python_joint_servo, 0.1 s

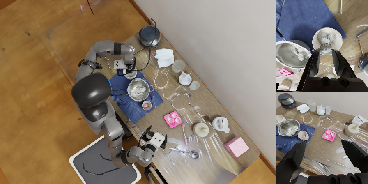R joints 13 -35 -69 -50 13 75 84, 163 -273 205, 75 32 -58, 38 -93 -3, 82. L joints -87 49 -72 18 42 -87 -50, 261 107 92, -1 -1 -100, 62 78 -1, 27. Camera 81 -214 1182, 12 17 -98, 80 -60 0
right.servo_j([0.227, -0.613, -1.207, -0.864, 0.235, 1.315, 1.461])
right.gripper.move(0.082)
left.servo_j([-1.518, 0.854, -1.250, 0.312, 0.737, -1.514, -0.865])
left.gripper.move(0.027)

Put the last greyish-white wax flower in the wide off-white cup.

left.servo_j([-1.359, 0.794, -1.072, 0.352, 1.018, -1.573, -0.763])
left.gripper.move(0.016)
